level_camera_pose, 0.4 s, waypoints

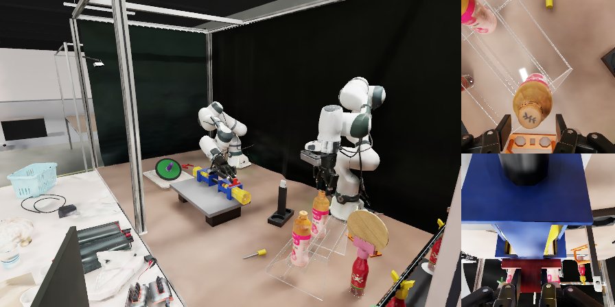R 16 548 1347, 53 49 -69, 79 1 62, 26. L 394 458 1011, 1 100 0, -28 0 96, 57. Camera 755, 0 28 96, 100 0 0
R504637587553549431579501562026 L599615503501600500472500596057

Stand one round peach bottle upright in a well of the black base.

R504638586554549431579500562000 L597617501500600500473500596057
